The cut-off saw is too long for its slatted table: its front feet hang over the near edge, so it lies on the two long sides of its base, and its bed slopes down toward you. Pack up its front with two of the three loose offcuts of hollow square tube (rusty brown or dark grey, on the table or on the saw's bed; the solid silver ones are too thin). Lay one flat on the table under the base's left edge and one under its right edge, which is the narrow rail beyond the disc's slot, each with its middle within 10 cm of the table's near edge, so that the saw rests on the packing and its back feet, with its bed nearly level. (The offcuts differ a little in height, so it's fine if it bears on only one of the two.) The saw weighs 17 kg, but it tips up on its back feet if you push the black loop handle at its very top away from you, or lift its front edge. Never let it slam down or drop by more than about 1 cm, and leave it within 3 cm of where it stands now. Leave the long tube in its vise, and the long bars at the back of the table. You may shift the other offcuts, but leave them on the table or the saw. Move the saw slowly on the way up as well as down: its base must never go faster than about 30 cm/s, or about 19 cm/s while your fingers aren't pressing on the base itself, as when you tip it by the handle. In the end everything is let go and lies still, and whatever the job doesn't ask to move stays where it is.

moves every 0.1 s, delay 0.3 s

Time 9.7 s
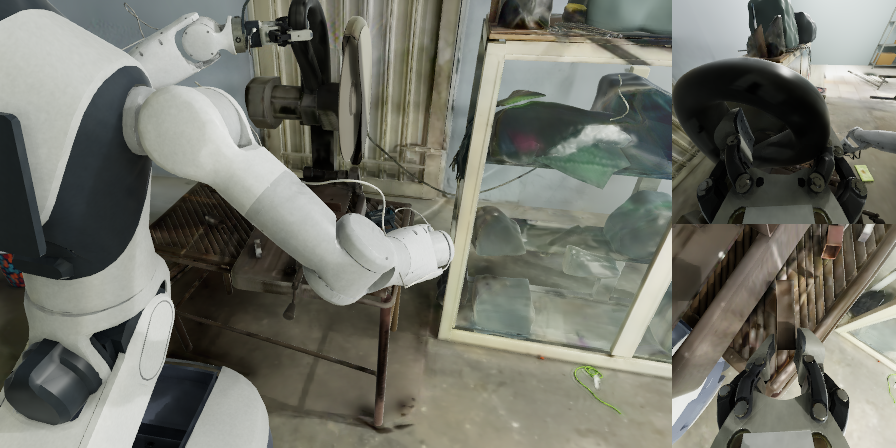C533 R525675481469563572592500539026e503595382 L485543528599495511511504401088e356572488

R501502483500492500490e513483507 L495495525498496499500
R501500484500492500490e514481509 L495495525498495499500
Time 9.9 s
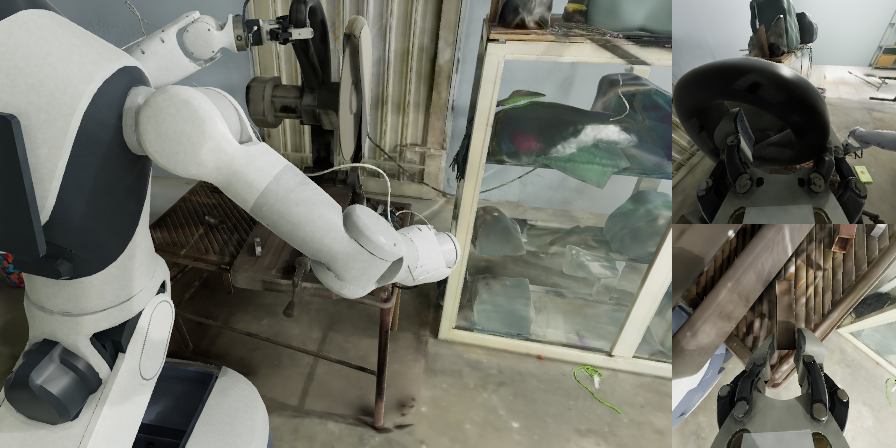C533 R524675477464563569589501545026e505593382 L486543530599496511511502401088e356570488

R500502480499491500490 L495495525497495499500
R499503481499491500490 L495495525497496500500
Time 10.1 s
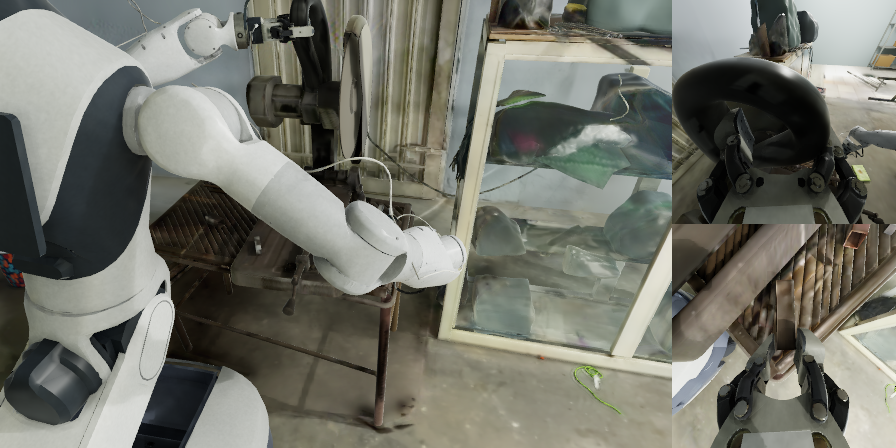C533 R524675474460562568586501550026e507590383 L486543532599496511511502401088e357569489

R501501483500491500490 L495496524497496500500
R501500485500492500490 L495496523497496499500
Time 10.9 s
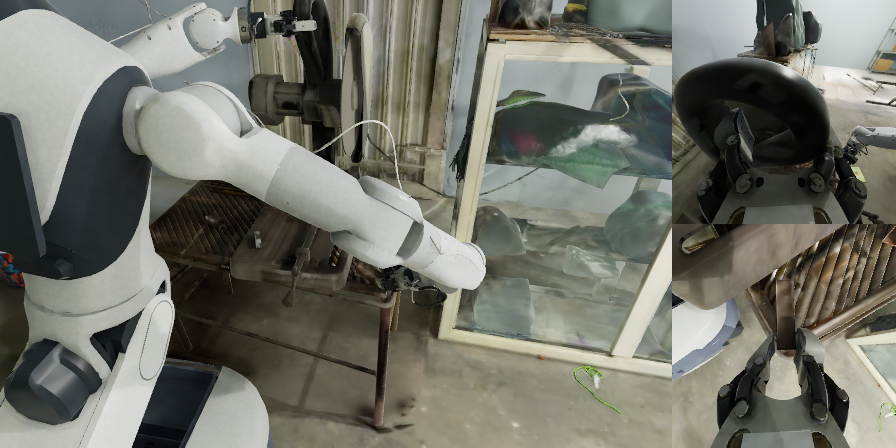C533 R524676461446562557573501568026e511585388 L487541538599497512512497401088e359563490

R500500495500497500490 L495497517498497499500
R501500496 L495497518498496499500
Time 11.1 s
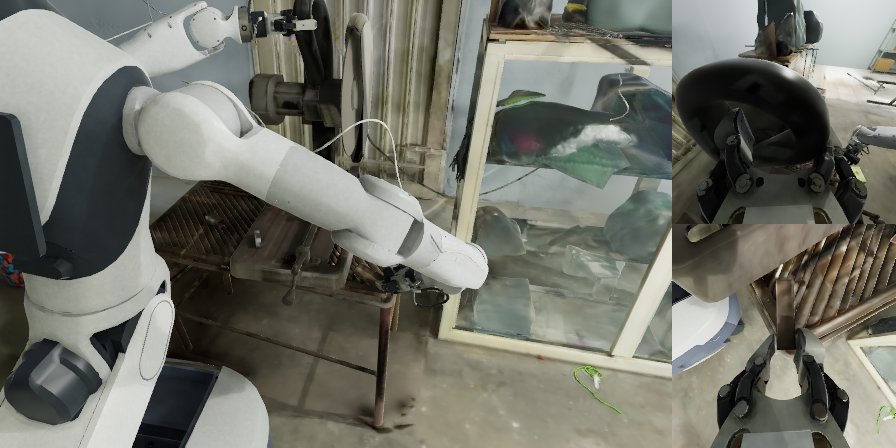C533 R524676460445562556572501570026e511585389 L487541539599498512512497401088e359562490

Re503495504 L494497517498496499500
Re503495504 L494497516499496499500
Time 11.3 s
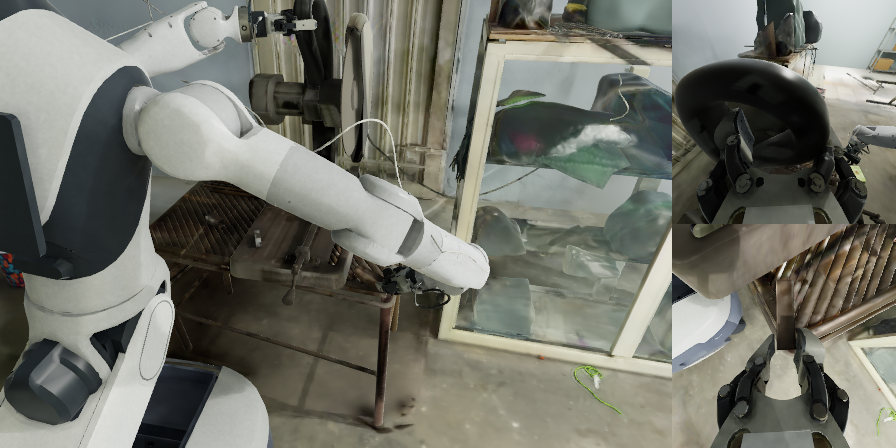C533 R524676458444562554570501571026e511585389 L487541539599498512511497401088e360561490

L494497516499496499500
L494497516499496499500
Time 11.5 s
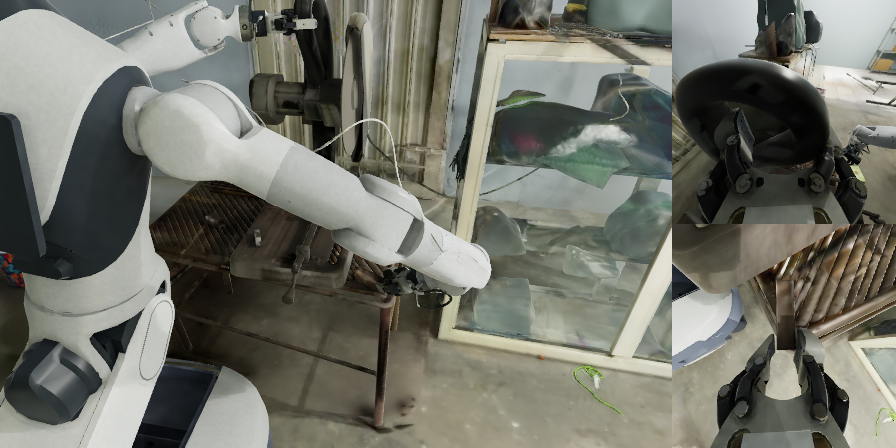C533 R524676459444562555570501571026e512584390 L487541540599498512512497401088e360561490

L494497515499496499500
L494497515499496499500
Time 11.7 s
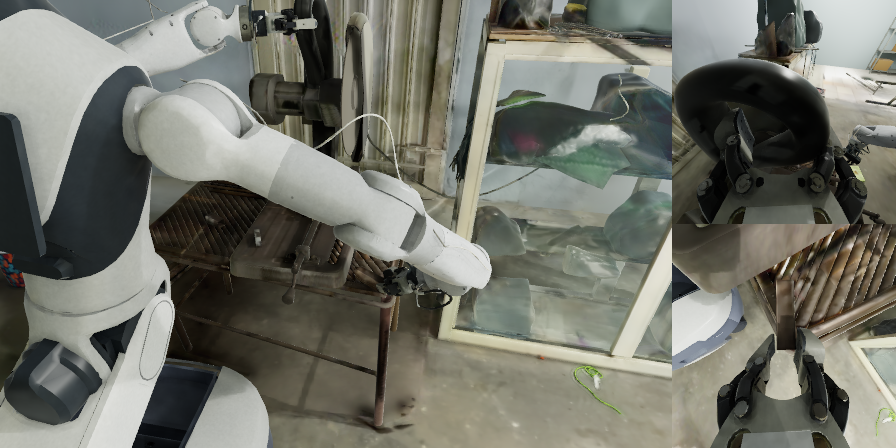C533 R524676458444562554570501572026e512583390 L487541540599498512512497401088e360561490

L494498515499496499500
L494498515498496499500
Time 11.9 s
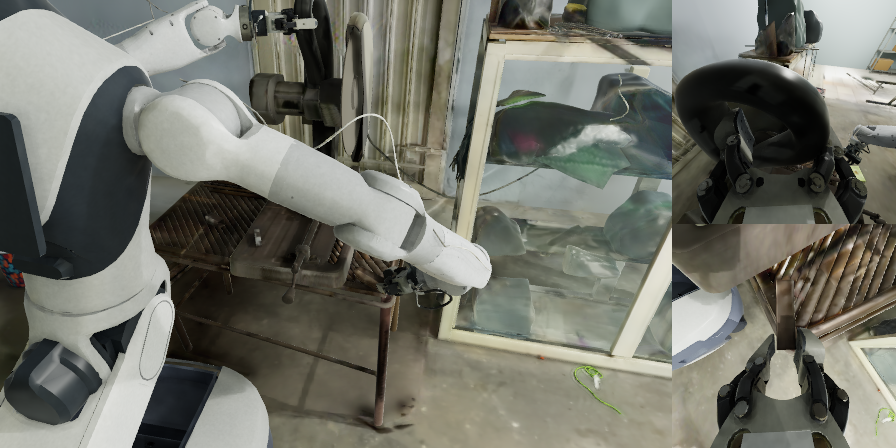C533 R524676458444562554570501572026e512583390 L487541540599498512512497401088e360560490

L494498514498496499500
L494497514499496499500
R496500503 L494497514499496499500
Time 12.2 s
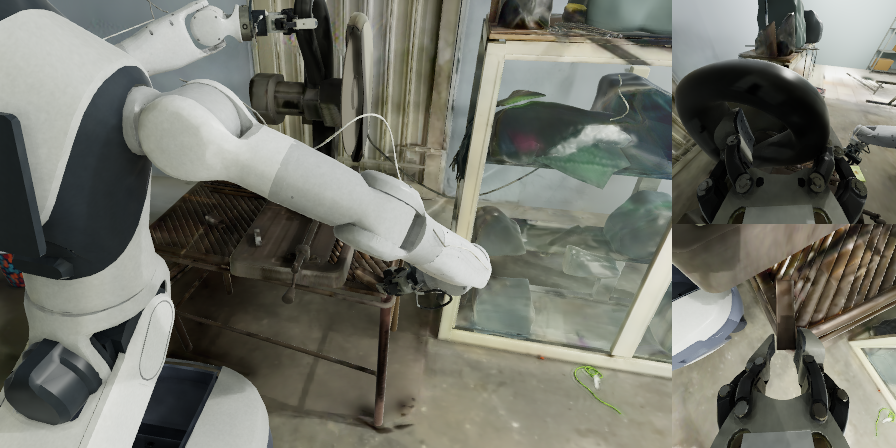C533 R524676458444562554570501572026e512583390 L487541540599498512512497401088e360560490

R493500506 L494497514499496499500
R487500511 L494497515499496499500
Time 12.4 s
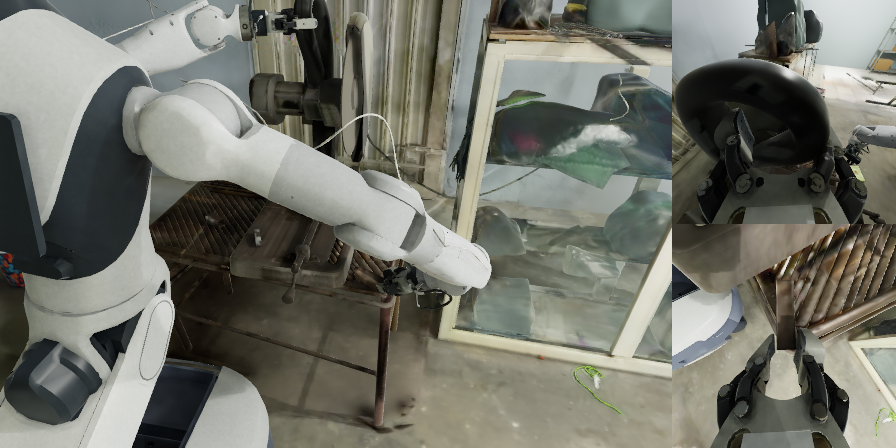C533 R524676458444562554570501572026e512583390 L487541540599498512512497401088e360560490

R484500515 L494497515499496499500
R482500516 L494497514499496499500
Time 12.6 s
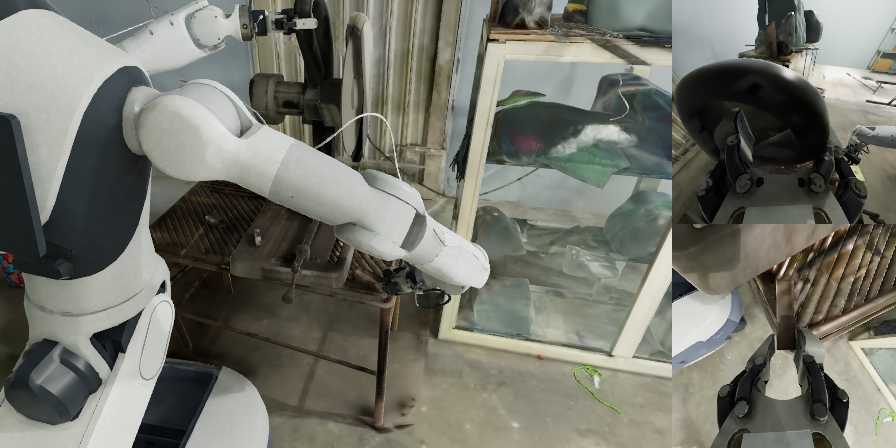C533 R522676459444563554570501571026e512583390 L487541540599498512512497401088e360560490

R484500513 L494498514499496499500
R488500510 L494498514499496499500
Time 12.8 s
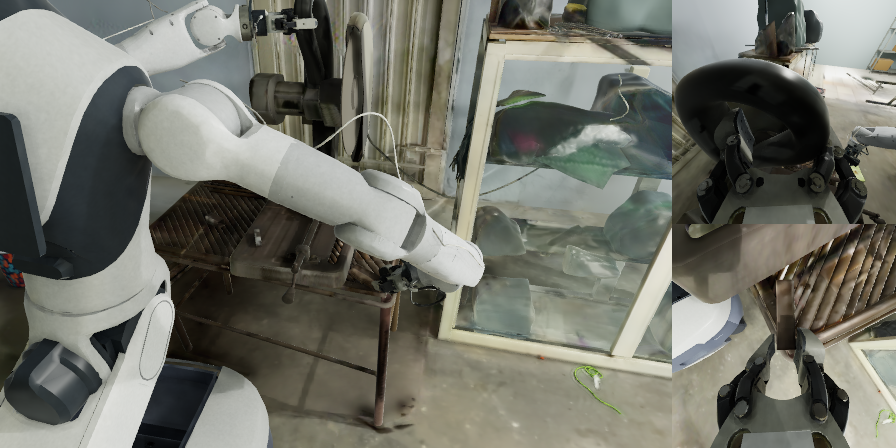C533 R519676462444563554570501571026e512583390 L487541540599498512512497401088e360560490

R490500508e502497504 L494497514499496499500
R491500508e502496505 L494497514499496499500
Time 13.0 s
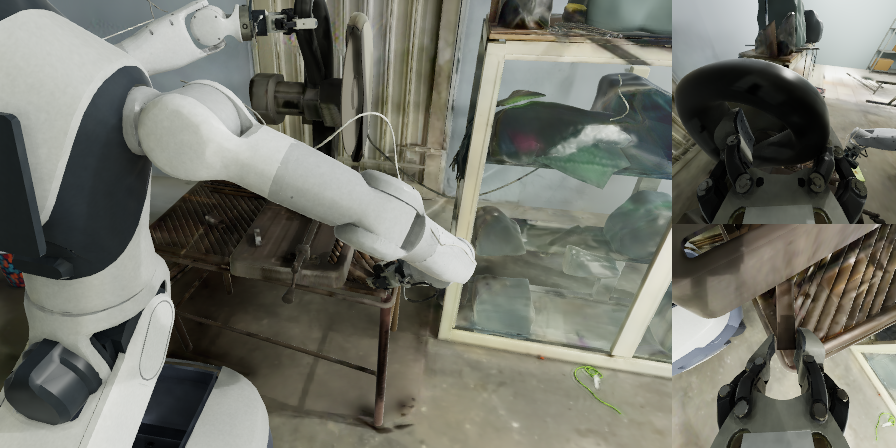C533 R517676465444563554570501571026e512583389 L487541540599498512512497401088e360560490

R492502505 L494498514499496499500
R494501504 L494498514499496499500
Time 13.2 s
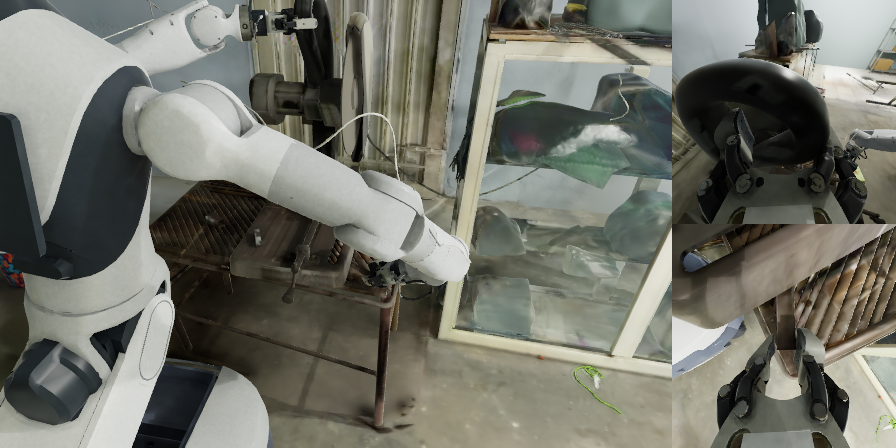C533 R515676467444562555570501571026e512583390 L487541540599498512512497401088e360560490

R495500505 L494497514499496499500
R495501505 L494497514499496499500
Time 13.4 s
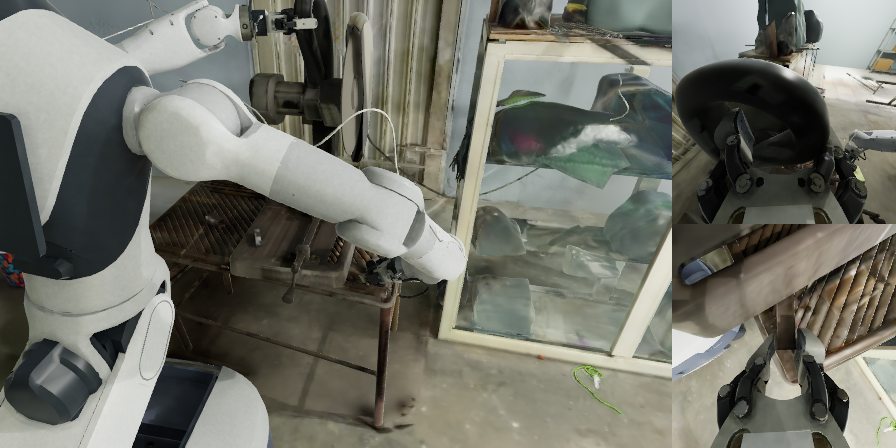C533 R513677468444563554570501572026e513582390 L487541540599498512512497401088e360560490

R495502505 L494498514499496499500
R495502505 L494498514499496499500
